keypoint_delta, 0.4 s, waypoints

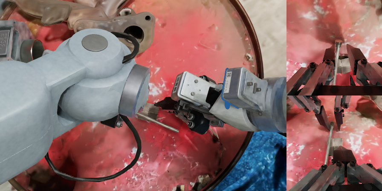R -73 661 186, -76 62 20, 25 0 97, 0. L -134 670 191, -7 99 16, 35 -13 93, 20. Camera 701, -14 94 29, 99 15 0

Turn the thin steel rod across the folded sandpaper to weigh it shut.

R497502498501500500501500500 L500500500502500504499501496
